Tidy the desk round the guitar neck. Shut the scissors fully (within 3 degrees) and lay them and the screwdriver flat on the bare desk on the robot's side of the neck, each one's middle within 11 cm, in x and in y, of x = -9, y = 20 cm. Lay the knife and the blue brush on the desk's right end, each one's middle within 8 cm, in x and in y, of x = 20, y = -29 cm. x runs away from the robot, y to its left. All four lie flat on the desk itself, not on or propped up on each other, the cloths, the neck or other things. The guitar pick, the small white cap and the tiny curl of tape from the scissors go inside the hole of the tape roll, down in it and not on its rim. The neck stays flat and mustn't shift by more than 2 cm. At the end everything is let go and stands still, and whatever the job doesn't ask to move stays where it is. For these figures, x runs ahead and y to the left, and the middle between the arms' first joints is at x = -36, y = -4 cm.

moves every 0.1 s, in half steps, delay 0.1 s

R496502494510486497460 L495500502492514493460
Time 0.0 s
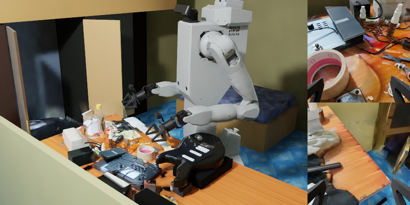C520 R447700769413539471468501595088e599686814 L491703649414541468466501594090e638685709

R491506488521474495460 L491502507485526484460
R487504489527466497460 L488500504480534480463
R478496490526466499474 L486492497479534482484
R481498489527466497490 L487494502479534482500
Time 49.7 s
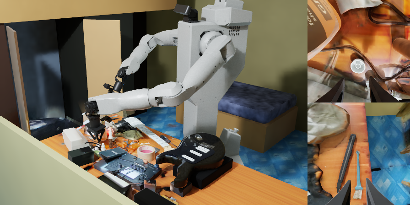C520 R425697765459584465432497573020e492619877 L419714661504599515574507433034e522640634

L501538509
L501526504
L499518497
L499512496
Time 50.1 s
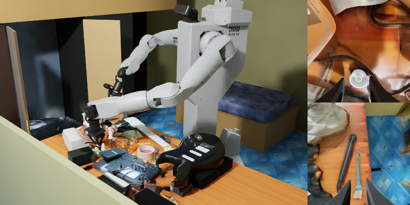C520 R425697765459584465432497573020e492619877 L419721662506599514573506432034e521642638

L498512499
L500508500500500500495
L502506501500500500495
L504504501500500500491
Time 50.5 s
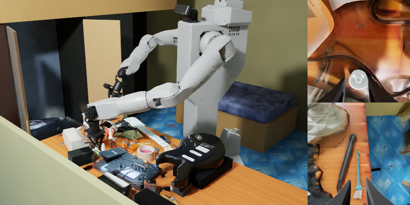C520 R425697765459584465432497573020e492619877 L419722662505599514573506432030e520643639

L503502499500500500491
L501502498500500500491
L501502498500498500491
L501500498500498500495
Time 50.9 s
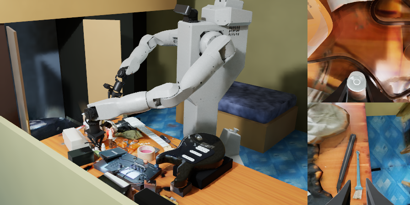C520 R425697765459584465432497573020e492619877 L419722662506599514573506432023e520643639

L501500498500500500495
L501482498500500500495
L501464498500500500505
L500432500
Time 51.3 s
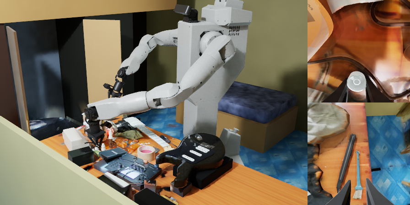C520 R425697765459584465432497573020e492619877 L419722662506599514573506432023e520643639

L498410495
L492390487
L490388486
L493394491
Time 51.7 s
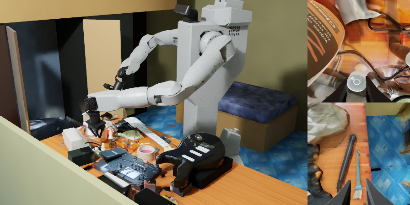C520 R425697765459584465432497573020e492619877 L420706664507599515572505431023e521638633

L496400494
L498436495
L496470494e500478487
L500494494e501488492
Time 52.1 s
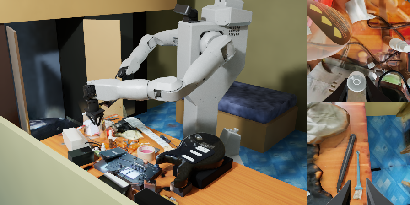C520 R425697765459584465432497573020e492619877 L419690663506599514572506431023e521632629

L502500494
L501498496
L499498496
L499498496
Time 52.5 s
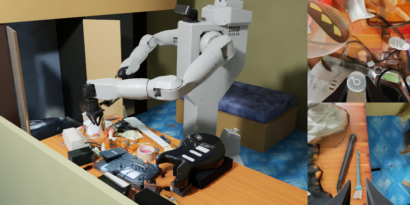C520 R425697765459584465432497573020e492619877 L419690663506599514572505431023e522631628

L501498496
hold
L499498496
L499498496
L499498496
hold
L524496485497496501500
L548494473
L567496460496496501500
L573500452496494501500e566482434
L574502454496494501500e566476434
